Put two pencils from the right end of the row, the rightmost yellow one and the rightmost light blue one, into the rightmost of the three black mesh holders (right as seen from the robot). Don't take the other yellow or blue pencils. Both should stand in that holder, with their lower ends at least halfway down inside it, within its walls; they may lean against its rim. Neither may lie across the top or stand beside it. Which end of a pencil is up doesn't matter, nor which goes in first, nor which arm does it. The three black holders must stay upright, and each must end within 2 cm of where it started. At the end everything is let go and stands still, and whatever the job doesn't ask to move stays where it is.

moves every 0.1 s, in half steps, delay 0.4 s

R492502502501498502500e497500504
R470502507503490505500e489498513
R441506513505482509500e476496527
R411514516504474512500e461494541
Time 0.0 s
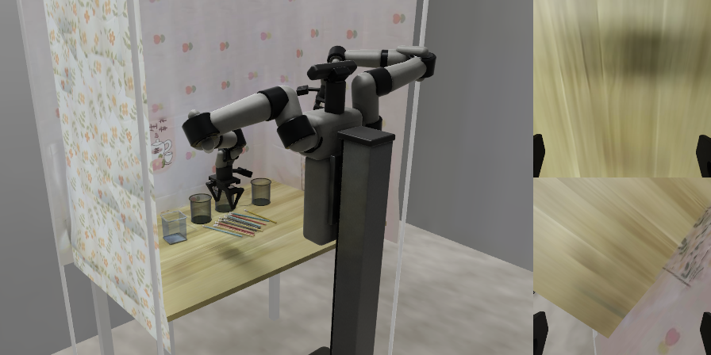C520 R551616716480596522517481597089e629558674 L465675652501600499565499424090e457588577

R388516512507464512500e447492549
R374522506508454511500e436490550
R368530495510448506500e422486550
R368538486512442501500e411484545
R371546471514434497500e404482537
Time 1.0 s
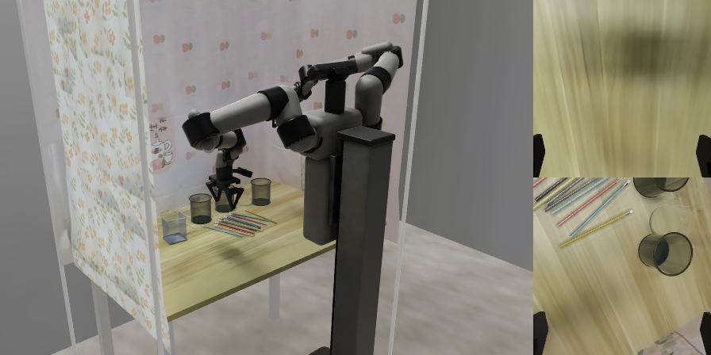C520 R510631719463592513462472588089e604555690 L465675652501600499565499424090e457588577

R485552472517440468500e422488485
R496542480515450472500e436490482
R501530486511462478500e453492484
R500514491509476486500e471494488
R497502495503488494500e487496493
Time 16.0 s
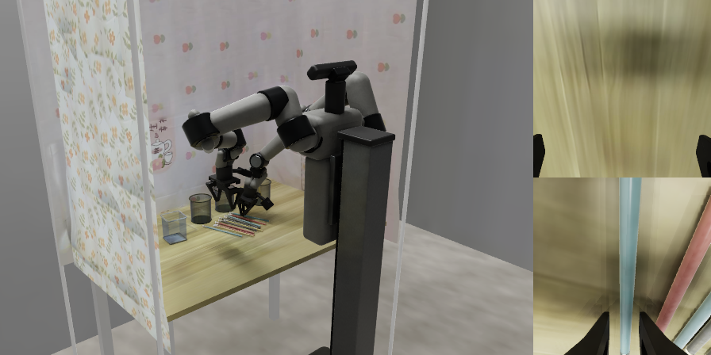C520 R477719726474596513455500411017e541609696 L465675652501600499565499424090e457588577

R500500500
hold
R502500499
hold
R501502502500500500483
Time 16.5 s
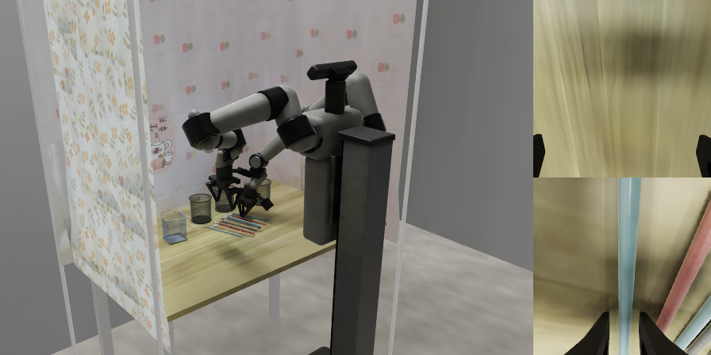C520 R477719726475596512455500411017e540609696 L465675652501600499565499424090e457588577

R502502504500500500483
R500502500500500500495
R500502500500500500495
R513490502500500500495
R521476505
R529446512505504502495
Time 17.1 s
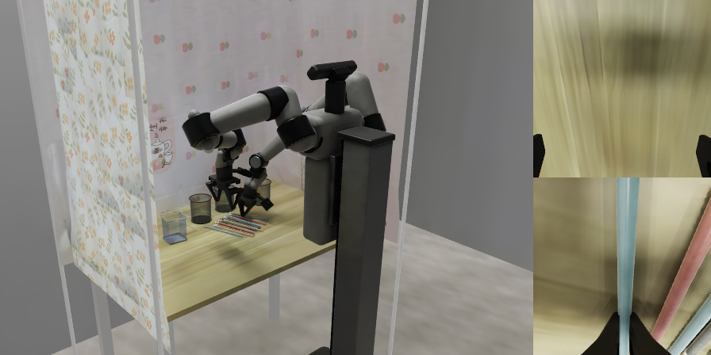C520 R477719726475596512455500411006e541608696 L465675652501600499565499424090e457588577

R531426520508506502495
R537406530519514515495
R539394543532524526495
R550396555533530528495
R545398567533530528495
R541404573534528530495
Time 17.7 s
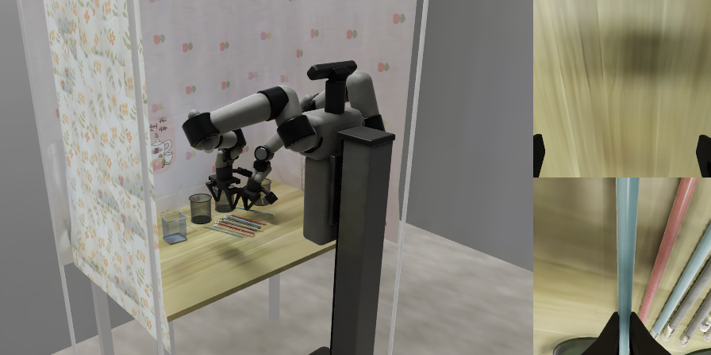C520 R481708724472595514454500411006e549598701 L465675652501600499565499424090e457588577

R539412574534528530495
R536420581535528527495
R531426583533528528495
R523434585534526530495
R522446584533526528495
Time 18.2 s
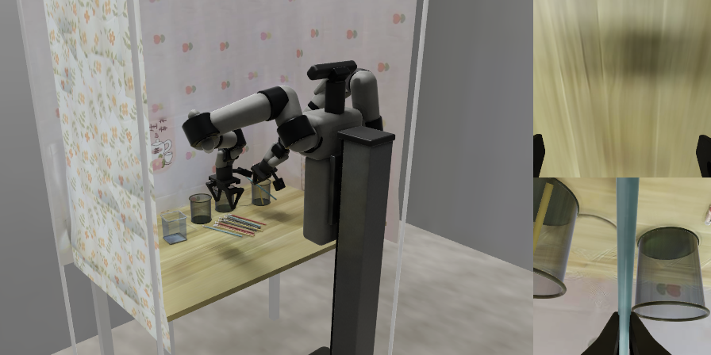C520 R490684737456576548433508426006e568579706 L465675652501600499565499424090e457588577

R516462577532526526495e508540514
R513470579532528526495e497554515
R504482571528526528495
R493488563528524528495
R485500526515512515495
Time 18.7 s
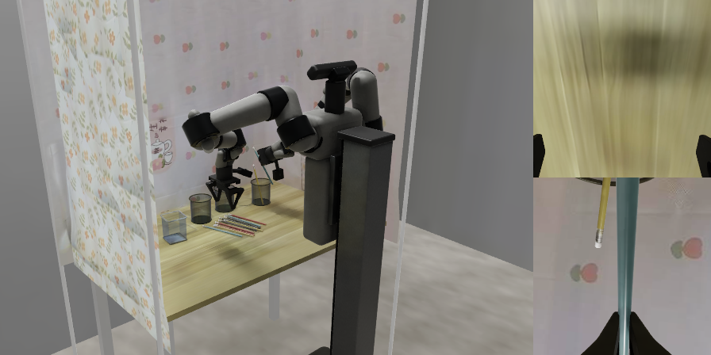C520 R495667757455545577416508446006e574579706 L465675652501600499565499424090e457588577

R488508499
R496500497
hold
hold
R498528501
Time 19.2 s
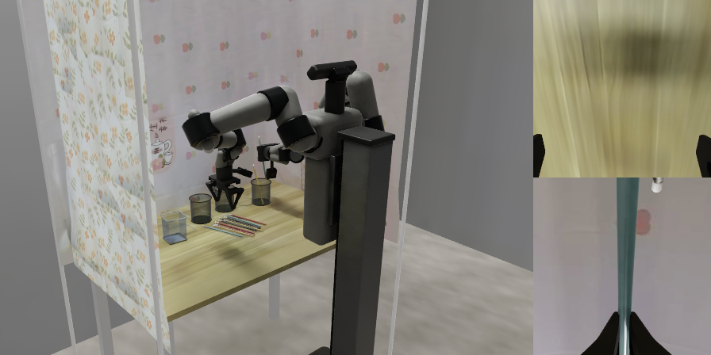C520 R496662772464519591407501464006e570592708 L465675652501600499565499424090e457588577

R498556501
R497582495
R495586491
R493570490
R494558492
R494542494
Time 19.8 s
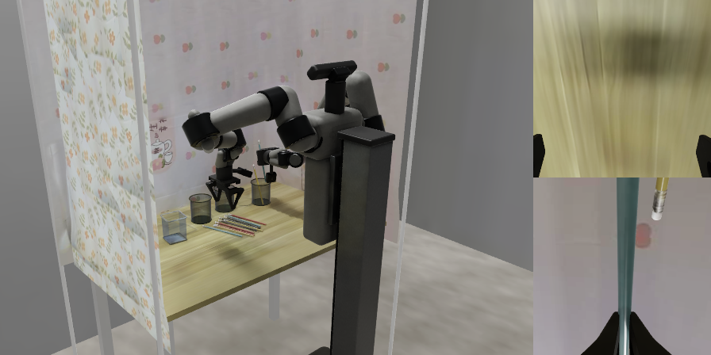C520 R496669772465519592407501464006e568597708 L465675652501600499565499424090e457588577

R494532497
R494524497
R495518496
R495508496501498502517
R495502496502498504517
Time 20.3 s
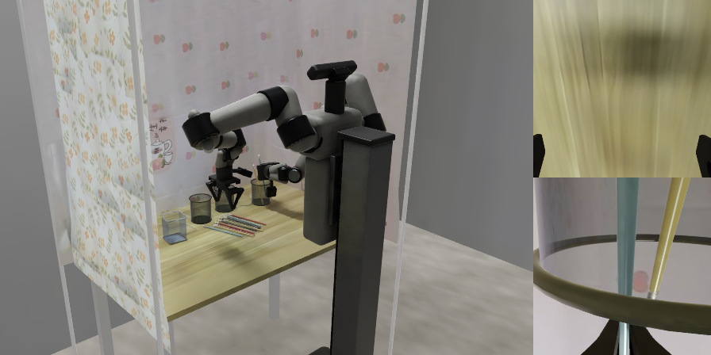C520 R496685772465520592407502464006e564610707 L465675652501600499565499424090e457588577

R495498498501498502513
R496502497
hold
hold
hold
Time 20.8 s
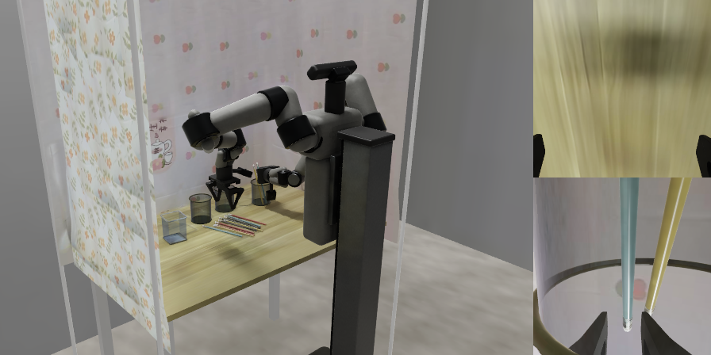C520 R495687771465519592407501464021e563613706 L465675652501600499565499424090e457588577

hold
hold
hold
hold
R509494479484500495517
